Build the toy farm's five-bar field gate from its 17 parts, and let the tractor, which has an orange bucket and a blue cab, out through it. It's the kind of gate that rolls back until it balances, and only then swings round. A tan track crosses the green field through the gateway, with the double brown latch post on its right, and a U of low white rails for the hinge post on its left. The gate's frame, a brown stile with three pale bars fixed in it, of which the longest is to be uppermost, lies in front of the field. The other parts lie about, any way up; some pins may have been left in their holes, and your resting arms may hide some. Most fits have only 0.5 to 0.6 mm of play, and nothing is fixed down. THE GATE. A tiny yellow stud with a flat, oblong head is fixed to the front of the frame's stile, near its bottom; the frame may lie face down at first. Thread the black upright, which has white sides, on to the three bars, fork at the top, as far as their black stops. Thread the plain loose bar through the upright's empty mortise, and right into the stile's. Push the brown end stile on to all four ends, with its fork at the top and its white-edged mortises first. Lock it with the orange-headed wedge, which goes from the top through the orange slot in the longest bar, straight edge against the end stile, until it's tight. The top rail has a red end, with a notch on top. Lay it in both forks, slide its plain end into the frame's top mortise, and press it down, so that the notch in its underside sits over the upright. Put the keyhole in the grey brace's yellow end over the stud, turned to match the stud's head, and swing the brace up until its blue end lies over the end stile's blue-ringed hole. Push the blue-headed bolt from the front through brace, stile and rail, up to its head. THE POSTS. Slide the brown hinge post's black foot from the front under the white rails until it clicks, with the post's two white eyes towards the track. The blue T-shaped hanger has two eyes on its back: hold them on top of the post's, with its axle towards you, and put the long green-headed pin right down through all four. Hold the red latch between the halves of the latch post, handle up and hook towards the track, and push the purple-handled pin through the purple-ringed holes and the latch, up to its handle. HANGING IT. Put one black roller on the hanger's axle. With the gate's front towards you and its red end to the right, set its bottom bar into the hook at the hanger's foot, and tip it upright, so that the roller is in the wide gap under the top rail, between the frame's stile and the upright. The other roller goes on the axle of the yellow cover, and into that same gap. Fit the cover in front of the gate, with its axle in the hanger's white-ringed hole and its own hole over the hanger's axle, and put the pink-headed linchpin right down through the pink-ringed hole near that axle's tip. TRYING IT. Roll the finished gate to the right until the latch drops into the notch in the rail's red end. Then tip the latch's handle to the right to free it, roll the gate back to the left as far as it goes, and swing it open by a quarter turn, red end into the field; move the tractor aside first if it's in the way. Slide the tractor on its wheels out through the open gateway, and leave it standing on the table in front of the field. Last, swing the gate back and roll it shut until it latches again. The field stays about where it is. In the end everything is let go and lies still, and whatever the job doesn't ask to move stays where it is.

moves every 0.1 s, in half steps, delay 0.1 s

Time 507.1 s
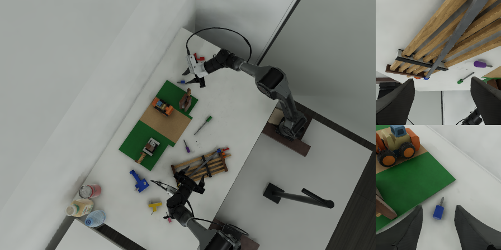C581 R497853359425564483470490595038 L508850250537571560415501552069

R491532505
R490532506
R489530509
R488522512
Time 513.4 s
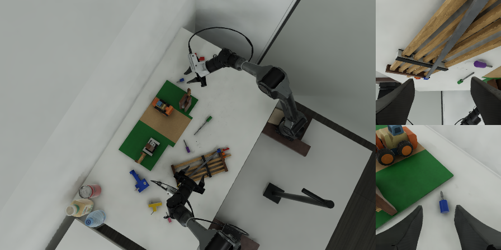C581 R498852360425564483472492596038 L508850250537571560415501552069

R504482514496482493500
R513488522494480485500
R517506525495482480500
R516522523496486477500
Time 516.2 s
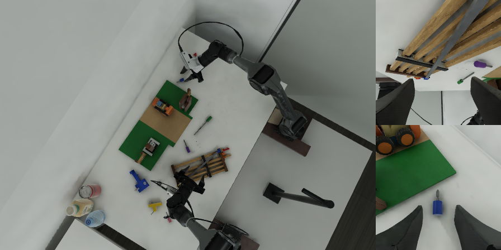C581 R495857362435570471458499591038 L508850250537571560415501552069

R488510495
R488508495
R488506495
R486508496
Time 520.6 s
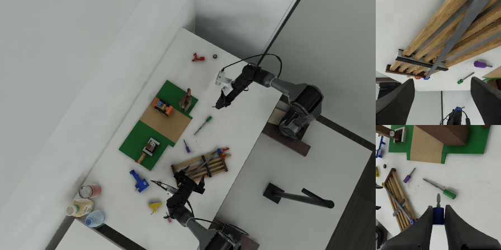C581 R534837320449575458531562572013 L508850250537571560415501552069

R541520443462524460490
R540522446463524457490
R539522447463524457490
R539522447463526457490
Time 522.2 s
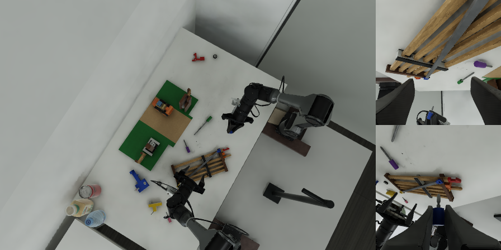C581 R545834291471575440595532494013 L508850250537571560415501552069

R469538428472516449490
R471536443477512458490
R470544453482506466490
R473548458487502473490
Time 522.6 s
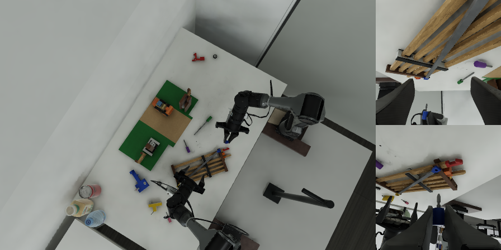C581 R541836281481572433598511484013 L508850250537571560415501552069

R473550462490500478490
R480546466491500480490
R488540475492498482490
R495542484494498485490
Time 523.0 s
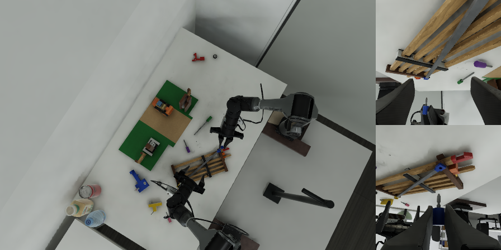C581 R536839275484570431598505483013 L508850250537571560415501552069

R499544491495498487490
R503546494496498489490
R507546496496496489490
R510546494496494489490
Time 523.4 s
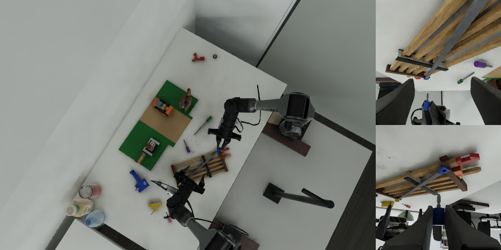C581 R534842275484570430598504482013 L508850250537571560415501552069

R513548495497494488490
R515546494497494488490
R515540494497496488490
R517534493495496487490
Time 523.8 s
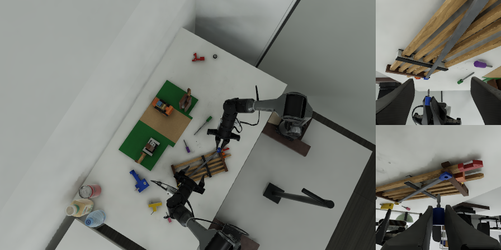C581 R534845275484570430598505482013 L508850250537571560415501552069

R517530493495496487490
R518530494495496487490
R518530494496496486490
R518530494496494486490
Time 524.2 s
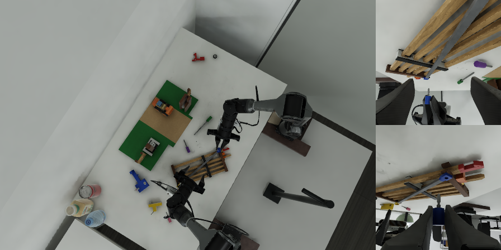C581 R534845274484570430598504482013 L508850250537571560415501552069

R514522496497496490490
R511512496496496493490
R510504497498496497490
R507500496
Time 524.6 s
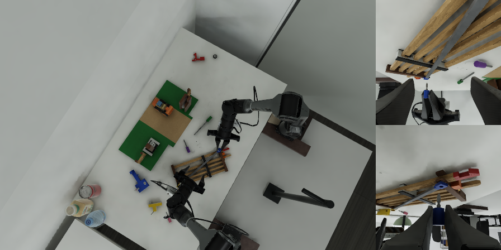C581 R535849274488570429598500483013 L508850250537571560415501552069

R505500497
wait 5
R500502500
R500504500
R498508501
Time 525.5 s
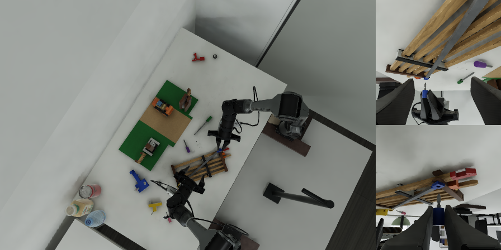C581 R536849274489569429599499484013 L508850250537571560415501552069

R498510501
R497510502
R497510502
R495506503
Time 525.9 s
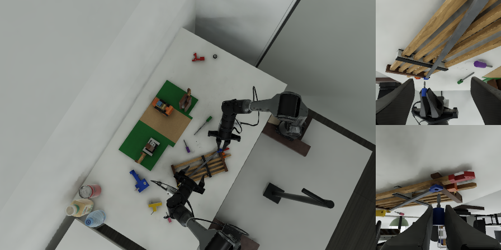C581 R536850274490569429599499485013 L508850250537571560415501552069

R495504503
R492502502
R492502502
R492502502
R492502502
R492502502
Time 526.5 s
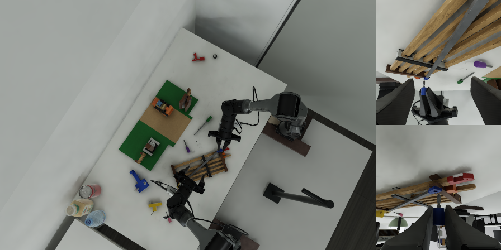C581 R537850274491569428599498485013 L508850250537571560415501552069

R495500503
R497500502
hold
hold
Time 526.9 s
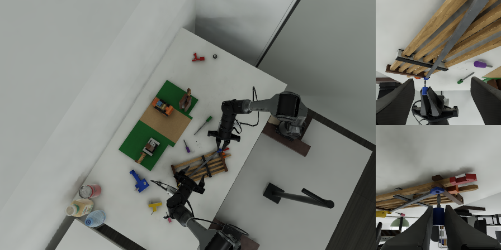C581 R536851274489569429599499484013 L508850250537571560415501552069

R497500502
R495500503
R495502503
R496502500
R496504500
R496506500
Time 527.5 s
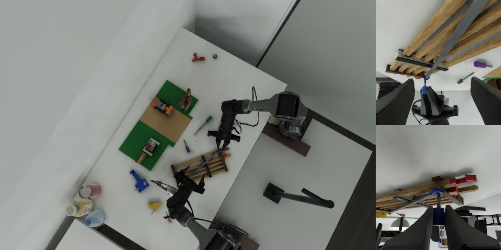C581 R536851274489569429599498484013 L508850250537571560415501552069

R497504502
R497506502
R498506504
R498506504
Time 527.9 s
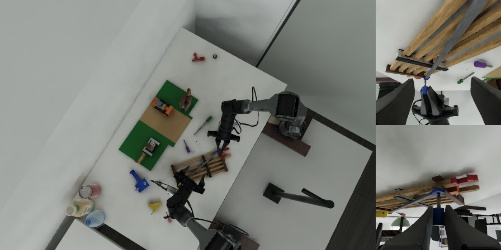C581 R535851274489569428599499484013 L508850250537571560415501552069

R498504504
R498504501
R498504501
R499504503
R499504503
R499504503
R499504503
R499504503
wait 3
R502502503
R503502505
R503504505
R503508505
R503506505
R503506505
R503506505
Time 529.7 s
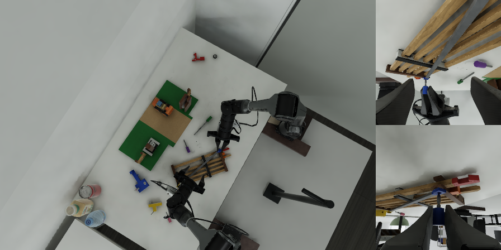C581 R535851274489569428599500485013 L508850250537571560415501552069

R503506505
R503506505
R503506505
R503506505
R503506505
R503506505
R503506505
R503506505
R503506505
R503506505
R503504505
R503502505
R504500507
R504498507
R504498507
R504498507
R504498507
R504498507
R503498505
R504498502
R503496501
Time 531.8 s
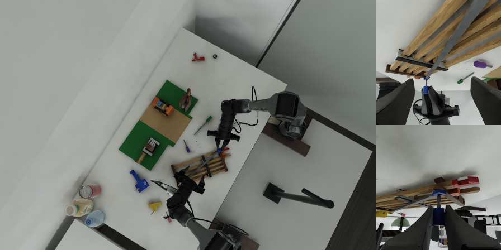C581 R535852275489570429599499484013 L508850250537571560415501552069

R501492495
R501492495
R501492495
R501492495
R501492495
R501494495
R501494495
R500494496
R500496496
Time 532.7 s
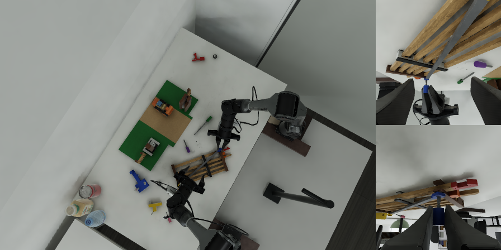C581 R536852275490570429599499484013 L508850250537571560415501552069

R498496497
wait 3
R499502498
hold
R499504498
R502506499
R501506497
R502508496
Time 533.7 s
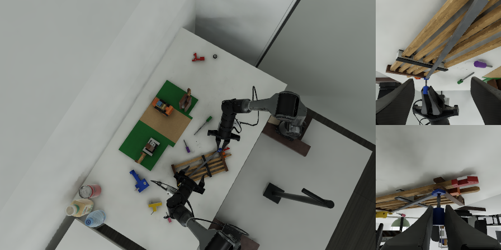C581 R536851275489569429599499484013 L508850250537571560415501552069

R502508496
R502508496
R502508496
R502508499
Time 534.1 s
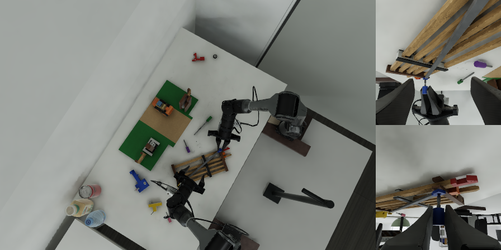C581 R536851274489569428599498484013 L508850250537571560415501552069

R500508500
R499506503
R499506503
R499506503
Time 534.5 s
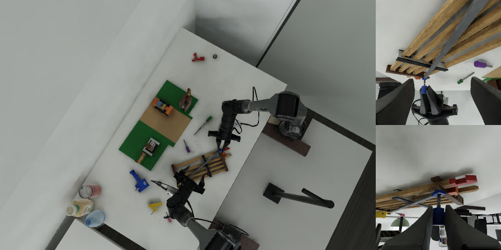C581 R536851274489569428599498484013 L508850250537571560415501552069

R498506501
hold
hold
hold
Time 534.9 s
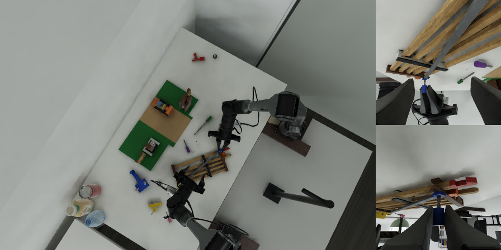C581 R536852274489569429599499484013 L508850250537571560415501552069

hold
R500504500500500500506
R500506500
R502508499
R502508499
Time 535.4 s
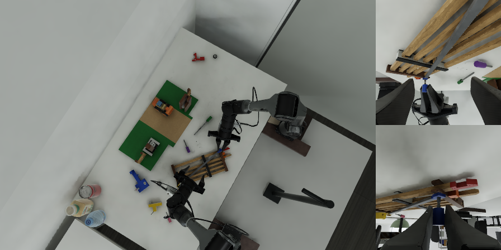C581 R536852274489569429599499484013 L508850250537571560415501552069

R502510499
R500512500
R500510500
R501508502
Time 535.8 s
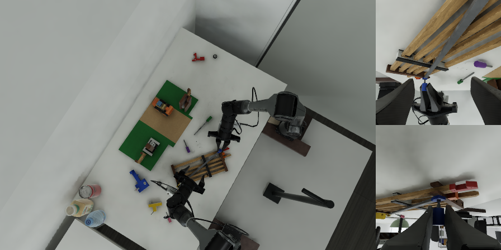C581 R536853274489569428599500484013 L508850250537571560415501552069

R501506502
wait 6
R503504501
R503508501
R502510499
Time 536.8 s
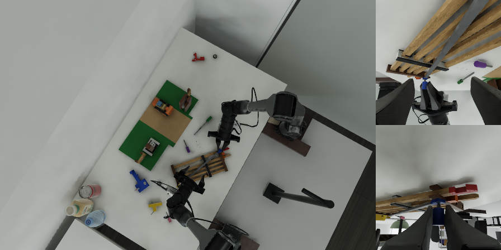C581 R536854274489569429599499484013 L508850250537571560415501552069

R502510499
R502510499
R502508499
R502504499
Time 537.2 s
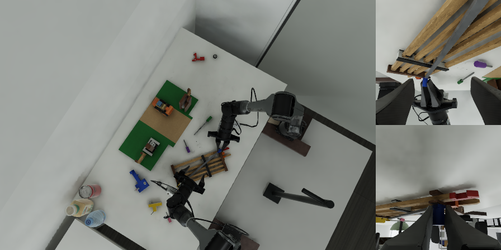C581 R536856274489570429599500484013 L508850250537571560415501552069

R502504499
R503504498
R503504498
R502504499
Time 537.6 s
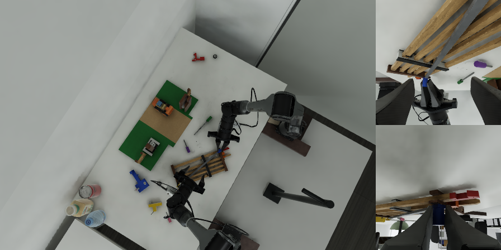C581 R536856274488570429599500484013 L508850250537571560415501552069

R502504499
R502504499
R503504501
R503504501
hold
R502504499
R502504499
R503504501
R503506501501500497490
R503508501
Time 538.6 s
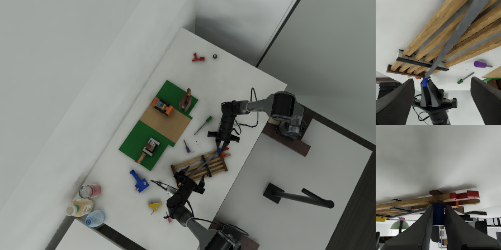C581 R536856274488569429599500484013 L508850250537571560415501552069

R503506501
R503506501
R503506501501500497516
R503506501501500497516
R503506501502500499512
